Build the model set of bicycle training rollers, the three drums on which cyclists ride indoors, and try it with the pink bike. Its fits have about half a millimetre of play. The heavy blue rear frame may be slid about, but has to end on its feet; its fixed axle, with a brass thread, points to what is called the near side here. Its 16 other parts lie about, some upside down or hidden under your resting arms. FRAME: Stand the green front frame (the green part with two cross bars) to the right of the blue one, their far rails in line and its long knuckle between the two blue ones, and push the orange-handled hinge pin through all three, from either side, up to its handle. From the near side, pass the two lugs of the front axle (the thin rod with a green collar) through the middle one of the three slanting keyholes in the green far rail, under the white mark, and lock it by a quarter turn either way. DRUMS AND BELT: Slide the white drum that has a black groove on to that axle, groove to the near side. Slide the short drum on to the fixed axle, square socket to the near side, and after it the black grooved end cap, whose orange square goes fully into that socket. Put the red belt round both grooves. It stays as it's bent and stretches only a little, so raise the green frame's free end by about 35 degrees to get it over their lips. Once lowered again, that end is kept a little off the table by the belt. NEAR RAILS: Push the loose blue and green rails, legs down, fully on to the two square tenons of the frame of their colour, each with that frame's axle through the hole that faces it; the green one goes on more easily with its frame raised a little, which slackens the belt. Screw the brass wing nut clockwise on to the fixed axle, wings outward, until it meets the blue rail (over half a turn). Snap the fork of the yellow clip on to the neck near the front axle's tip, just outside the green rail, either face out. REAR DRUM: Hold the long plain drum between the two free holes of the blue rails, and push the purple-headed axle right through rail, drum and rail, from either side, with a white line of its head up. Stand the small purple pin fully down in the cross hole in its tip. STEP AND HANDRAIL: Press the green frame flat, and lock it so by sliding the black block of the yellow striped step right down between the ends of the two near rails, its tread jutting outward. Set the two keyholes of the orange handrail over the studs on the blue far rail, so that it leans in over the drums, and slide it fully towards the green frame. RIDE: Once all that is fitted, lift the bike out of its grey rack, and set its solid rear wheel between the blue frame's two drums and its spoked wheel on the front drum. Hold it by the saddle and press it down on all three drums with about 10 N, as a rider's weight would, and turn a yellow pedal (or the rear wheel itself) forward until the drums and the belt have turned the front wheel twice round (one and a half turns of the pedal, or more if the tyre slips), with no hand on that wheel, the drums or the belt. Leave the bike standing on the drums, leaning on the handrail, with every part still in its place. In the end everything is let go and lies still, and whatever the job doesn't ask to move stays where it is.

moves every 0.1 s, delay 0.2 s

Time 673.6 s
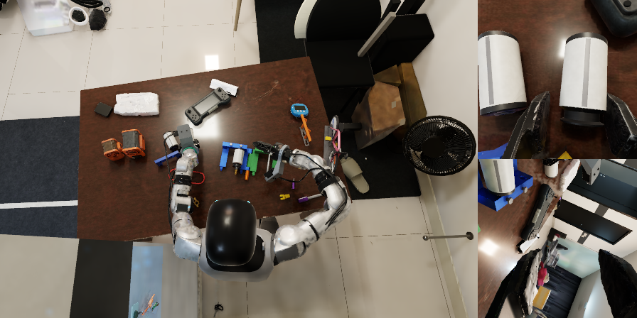C572 R510729338418534545458410492054e567700280 L439771358481570569598508520051e444732284

L503494504
L503494503
L503494503
L503494504
L503495503
L503495503
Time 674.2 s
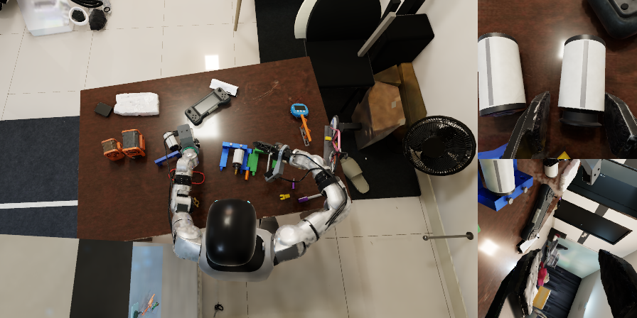C572 R510729338418534545458410492054e567700280 L440771359481569570598508520051e444732284

L504494504
L503495503
L503494503
L503494504
L503494503
L503494503
L503494504
L503495503
L503495503
L503494503
L503494503
L503494504
L503495503
L503495503
L503494503
L503495503
L503494503
L503495503
L503495503
L503495503
L503495503
L503495503
L502495503
L501497502
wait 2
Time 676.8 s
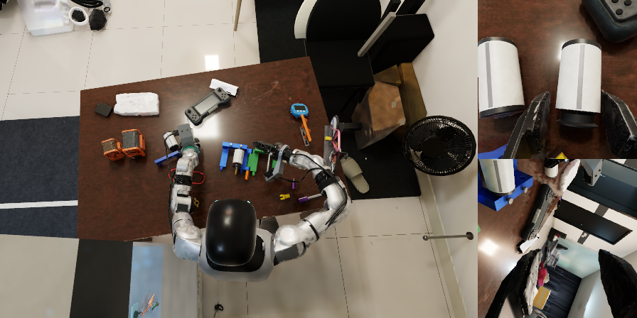C572 R510729338418534545458410492054e567700280 L440770359481568571598508519051e444732284

hold
hold
hold
L501498500
L501497500
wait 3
